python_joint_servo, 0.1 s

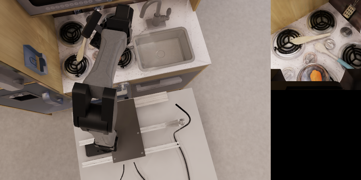R joints -22 104 84 -57 -35 -71, 369 -79 176, 37 47 -80, 80 -60 2, 38. Camera 24 -116 901, 21 -4 -98, -20 -98 0
arm.servo_j([-0.377, 1.819, 1.462, -1.000, -0.608, -1.242])
arm.gripper.move(0.038)

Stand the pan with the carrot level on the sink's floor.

arm.servo_j([-0.316, 1.628, 1.218, -0.683, -0.510, -0.791])
arm.gripper.move(0.032)
